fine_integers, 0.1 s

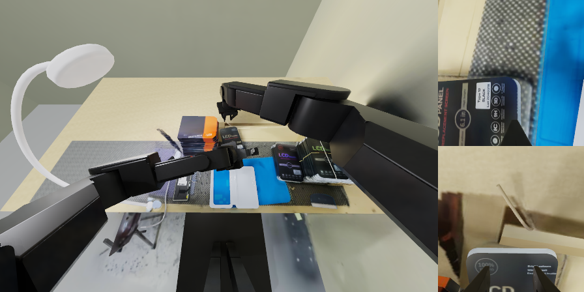R 656 -11 68, 0 1 -100, 22 -98 -1, 31. L 450 -56 69, 44 -49 -75, -90 -20 -40, 0. Base. Camera 219 26 561, 49 1 -87, 1 -100 -1
65606,-1138,6813,-31155,-3492,44,3096,45045,-5576,6944,21296,-19445,10766,0,0,0,0

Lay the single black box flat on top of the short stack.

65902,-1251,6757,-31260,-3627,-112,3055,45157,-5684,7065,21195,-19489,10987,0,-5,-3,-1
